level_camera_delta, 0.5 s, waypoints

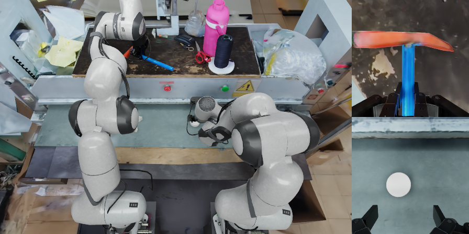R 118 1062 609, 1 95 31, 100 -1 -1, 88. L -196 799 859, -2 99 13, 51 -10 86, 21. Camera 1203, -2 86 51, 100 2 0

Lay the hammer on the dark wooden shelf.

R482519512500500501501 L489525524501496505479
